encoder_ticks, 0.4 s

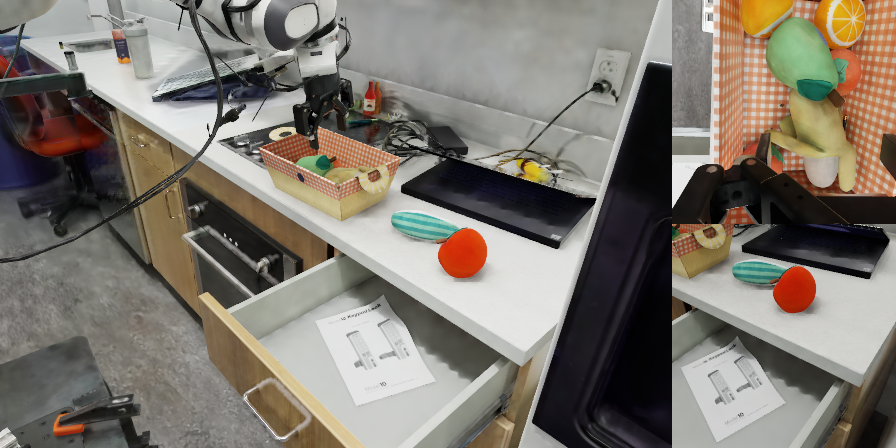R joints 43 46 -28 -74 24 127 92, 728 324 338, 19 8 -98, 96 18 20, 80. Camera 179 -447 695, 51 69 -51, 81 -59 0
2539,2568,1734,1209,2321,3488,3092,80

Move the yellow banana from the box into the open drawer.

2484,2696,1778,1304,2337,3529,3086,80
